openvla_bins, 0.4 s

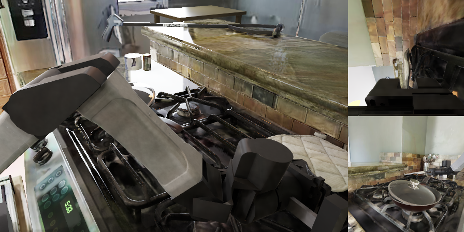R 239 91 565, 85 -10 51, -13 91 39, 5. Camera 445, 0 -89 -45

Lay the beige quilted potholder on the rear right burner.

128 128 127 128 128 128 0
